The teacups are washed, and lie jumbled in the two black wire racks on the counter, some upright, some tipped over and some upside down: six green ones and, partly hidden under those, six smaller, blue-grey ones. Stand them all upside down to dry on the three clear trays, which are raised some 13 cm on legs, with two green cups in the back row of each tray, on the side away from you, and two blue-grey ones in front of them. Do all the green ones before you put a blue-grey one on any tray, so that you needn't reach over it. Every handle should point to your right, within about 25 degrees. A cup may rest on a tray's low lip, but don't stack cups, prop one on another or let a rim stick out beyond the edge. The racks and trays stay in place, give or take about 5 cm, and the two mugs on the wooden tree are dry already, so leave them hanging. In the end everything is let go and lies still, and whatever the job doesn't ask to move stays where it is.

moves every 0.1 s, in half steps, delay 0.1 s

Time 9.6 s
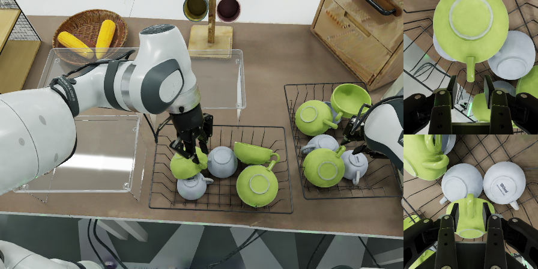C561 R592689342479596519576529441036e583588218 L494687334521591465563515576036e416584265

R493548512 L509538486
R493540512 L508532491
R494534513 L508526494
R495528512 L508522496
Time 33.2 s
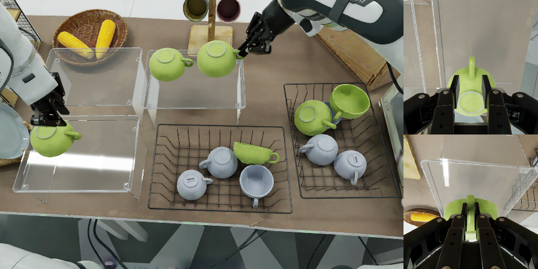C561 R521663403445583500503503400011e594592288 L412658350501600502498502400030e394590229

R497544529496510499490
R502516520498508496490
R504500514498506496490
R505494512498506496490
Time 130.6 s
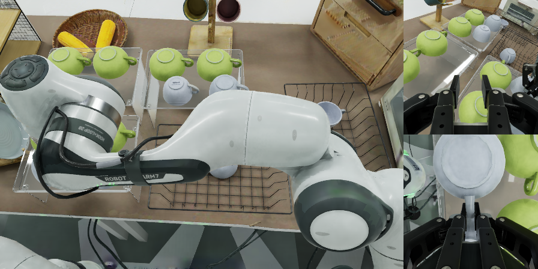C561 R418673325483598500502500600012e545616292 L380637362583548529545474415030e374595234

R503496500
R503496500
R503496500
R503506500
R503516500
R503528500
R503534500
R503532500
R503528500
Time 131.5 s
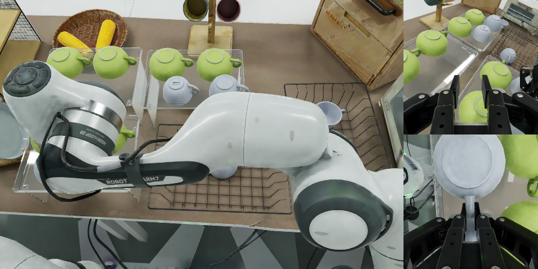C561 R418677325483599501501499600012e545616292 L380637362583548529545474415030e374595234

R503520500
R503514500
R503508500
R503504500
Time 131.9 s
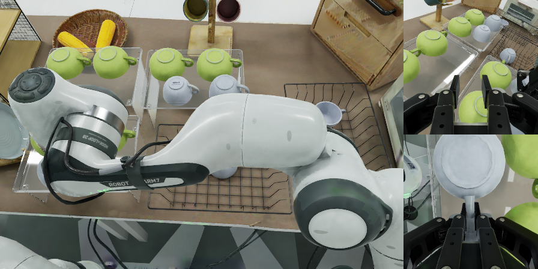C561 R418680325483599501501499600012e545616292 L380637362583548529545474415030e374595234

R503504500497502500518
R504504498497502500518
R503504497497502500518
R503504497497502500509
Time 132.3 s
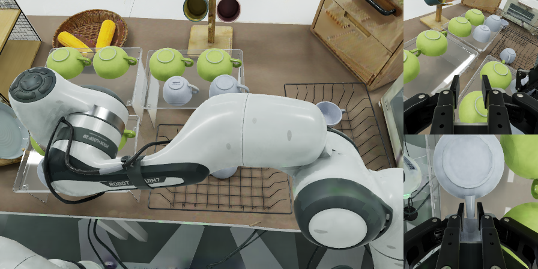C561 R418680326483598501501499600025e545616292 L380637362583548529545474415030e374595234

R504504495
R504504495
R505504497
R505504497
R505504497
R504504495
R505506494
R505506494
R505504494
R505490494
R507476495
R514442493
R521416494497504497500
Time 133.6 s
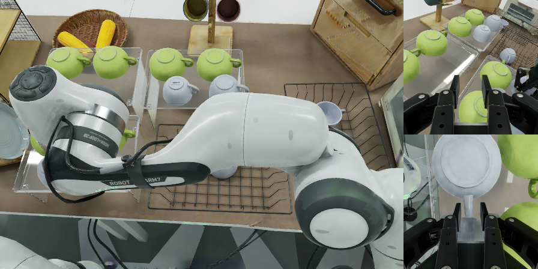C561 R418678326482598502501498600029e546615292 L380637362583548529545474415030e374595234

R573414509492524494506
R622424522489542488506
R666452538487552484506 L524500496
R693480542488554483500 L546500491
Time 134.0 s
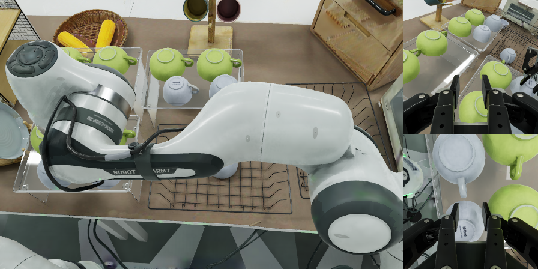C561 R425666329482598502512500599035e551609290 L380637362583548529545474415030e374595233

R704500539490554481500 L598500482
R706512533492554481500 L641504474
R702516529496552483500 L674508467500494500506
R695518528499550486500 L693512464500492497506
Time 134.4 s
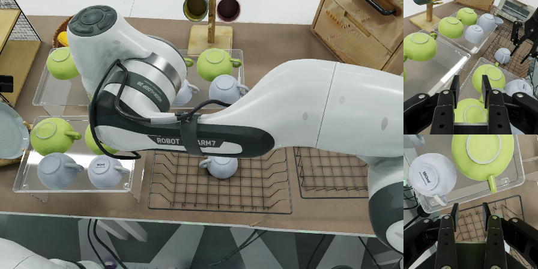C561 R453664339489599500536504593036e567597286 L393637360583550525542474413030e376596229

R692518528502548488500 L698522461501490496506
R689518529502548488500 L696530460501488496500
R685520530503546490500 L693542457502492507500
R684520532505542488500 L689552459502494520500
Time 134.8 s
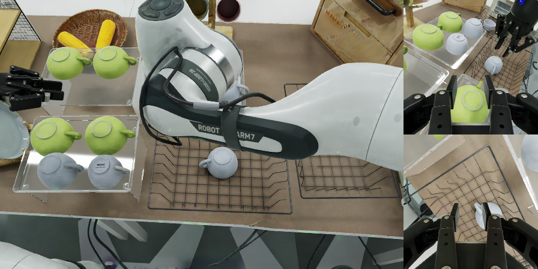C561 R481666347495600499558503581036e578588273 L422639355583550524541475412036e380599220

R679520534506540489500 L682564461504500539500
R675518533505538491500 L676572466502504554500
R672520533505536491500 L669584471501510568500
R667522534504536493500 L662598476496514580500
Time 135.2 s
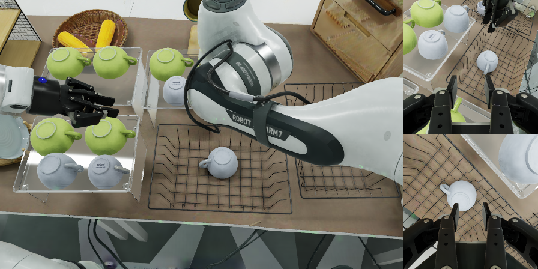C561 R510670356501600501575499566036e581584261 L450646347573566520540484410036e385600215

R664526534504534493500 L650618484493520587500
R658530534504534493500 L646628493492524589500
R654534536504532493500 L638644505488526581500
R653536538504532493500 L634656510484526573500
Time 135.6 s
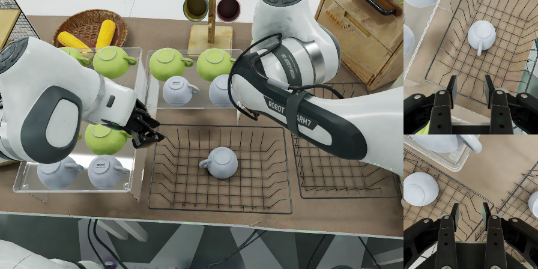C561 R538674363505600502587494548036e582583255 L472661339539591512531499405036e395594223

R653540541504532493500 L619672513484522557500
R653544543505532491500 L607682515486518543500
R645554544505528491500 L577664520490508525500
R633564542503526490500 L550642521494502511500
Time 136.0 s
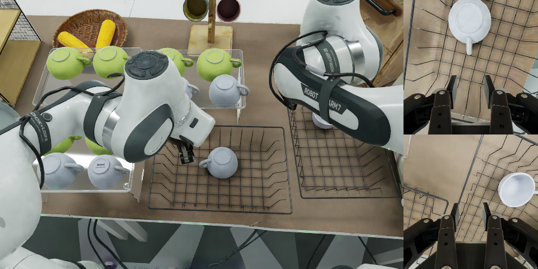C561 R564679370508600503594491532036e584583255 L488684337510599503519501402036e409585244

R583578532501516493500 L526602522
R535590521498508496500 L513570519
R497580513 L506540515
R481562510 L502524510
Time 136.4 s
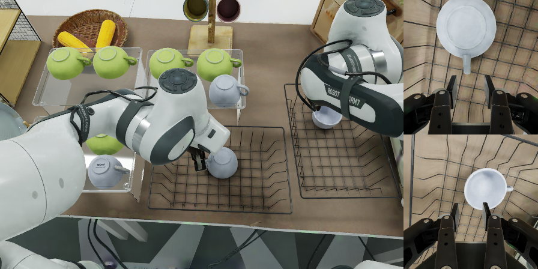C561 R581689374511599504597488522036e587583259 L493699339507600499517498401036e415584257

R477536509 L501516508
R477520509 L499514507
R475510508 L498514509
R476508507 L498514509
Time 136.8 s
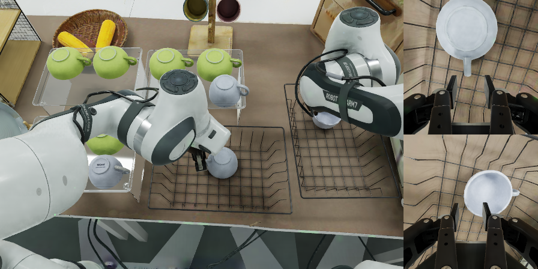C561 R582694374511599503597488522036e589583262 L493699339508600499517498401036e416584258

R476508507 L498514509
R476508507 L498514509
R476508507 L498514506
R476508507 L497514503
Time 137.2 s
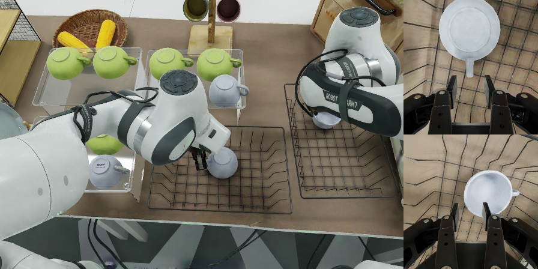C561 R582694374511599503597488522036e589583262 L493700340508600501518499402036e416584258

R478508508 L497510500
R484506507 L498504499
R491502508
R495498509
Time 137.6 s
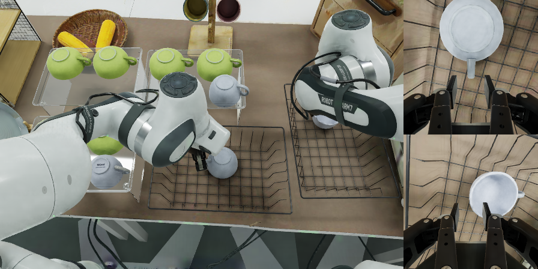C561 R579695374512599503597487523036e589584263 L493701340508600501519500402036e417584259

R496496507
R496496507
R496496507
R496496507
R496496507
R496496507
R496498505
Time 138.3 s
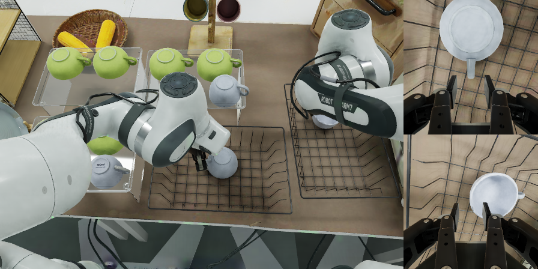C561 R579695375512599503597487523036e589584264 L493701340508600501519500402036e417584259

hold
hold
hold
hold
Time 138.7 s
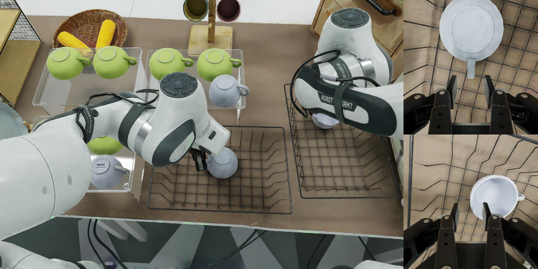C561 R579695375512599503597488523036e589584264 L493701340508600501519500402036e417584259

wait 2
R503510497 L500510500
R505522497 L500522500501502498500
R505536497 L500536500
R507546498 L503546500501502496500
R506550499 L506550499
R507550501 L508552499
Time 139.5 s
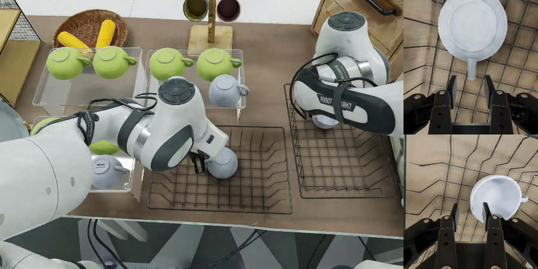C561 R579699375513599501596487523036e590584267 L492705340509600503519501402036e417584259

R507542501 L511544499
R508534499 L513536500
R508526499 L512528502
R510524498 L512524502
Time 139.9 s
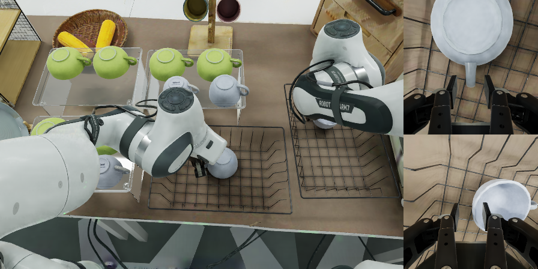C561 R579704375512599501596488523036e592585270 L493710340509600503519501402036e418584262

R510518498 L509520502
R510512498 L507514501
R510508498504502501464 L507510501497502500464
R508504499504502501464 L507506501498502499464
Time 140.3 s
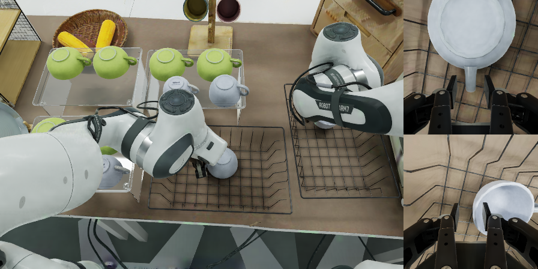C561 R579706375512599501597488523035e592585271 L493712340510599503519501402036e419584264

R508504499504500501465 L507506501498502499465
R507504498504500501482 L507506501498502499480
R507504498504500501493 L507506501497502500489
R507504498504500501493 L507506501497502500489
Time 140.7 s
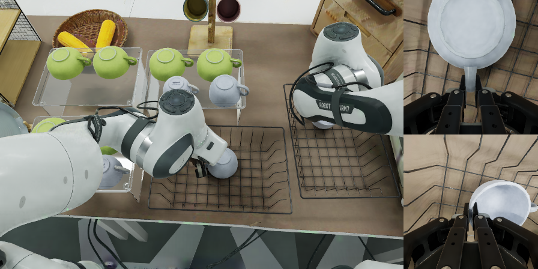C561 R579706375512599501597488523007e592585271 L493712340510599503519501402012e419584264

R507488498504500501493 L507492501497502500489
R507474498 L507476501
R507440498 L507444501
R505408497 L506410499
R487372484494526516493 L500364503497492500490
R467348470484550529493 L493328505494480501490
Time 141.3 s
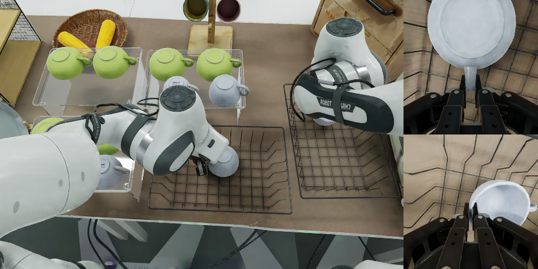C561 R579701376512599502597488520007e591585269 L494707340509600503518502402012e418584261

R438348456467574543493 L473306514493450499490
R416358451455588551493 L457298521490426500490
R400378449440592557493 L432312535487402500490
R393394451429592558493 L415328544486386501490
